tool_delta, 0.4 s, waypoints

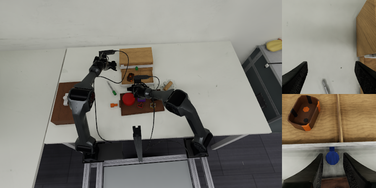R -33 930 576, -4 79 61, 100 1 5, 32. L -244 837 684, -7 84 54, 99 0 13, 78. Camera 954, -1 87 49, 100 1 0

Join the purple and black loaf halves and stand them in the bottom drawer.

R509510455502500496510 L500500500500500500501
